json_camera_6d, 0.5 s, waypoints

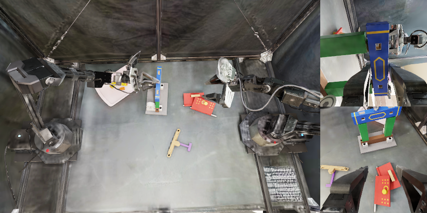R 183 -68 741, -74 1 67, 30 -89 34, 50. L -13 -99 797, 99 9 -6, -2 -33 -94, 30. Camera 869, 1 -35 -94
{"right": {"position": [0.183, -0.068, 0.741], "rotation": [-0.600, -0.455, -0.658, 0.298, -0.890, 0.344], "gripper": 0.050}, "left": {"position": [-0.013, -0.099, 0.797], "rotation": [0.104, -0.938, 0.330, -0.022, -0.334, -0.942], "gripper": 0.030}}

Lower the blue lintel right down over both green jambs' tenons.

{"right": {"position": [0.183, -0.068, 0.741], "rotation": [-0.602, -0.454, -0.657, 0.297, -0.891, 0.344], "gripper": 0.050}, "left": {"position": [-0.013, -0.094, 0.804], "rotation": [0.107, -0.935, 0.339, -0.003, -0.341, -0.940], "gripper": 0.026}}
